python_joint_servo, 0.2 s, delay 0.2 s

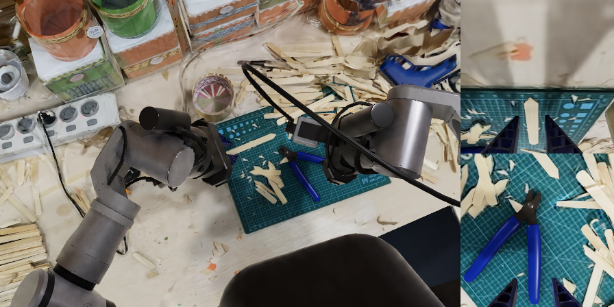R joints -34 -68 49 -122 -59 65 -88, 302 -203 67, 17 26 -95, 83 -55 0, 31. L joints -43 21 -41 -79 55 68 -48, 370 -41 18, 4 -44 -90, 100 9 0, 24. Camera 152 31 1119, 19 -6 -98, -30 -95 0
right.servo_j([-0.594, -1.191, 0.858, -2.131, -1.023, 1.131, -1.534])
right.gripper.move(0.031)
left.servo_j([-0.748, 0.361, -0.716, -1.375, 0.961, 1.188, -0.838])
left.gripper.move(0.024)

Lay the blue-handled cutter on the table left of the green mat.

right.servo_j([-0.586, -1.071, 0.920, -1.989, -0.938, 1.083, -1.578])
right.gripper.move(0.032)
left.servo_j([-0.733, 0.440, -0.683, -1.514, 0.993, 1.262, -0.884])
left.gripper.move(0.026)
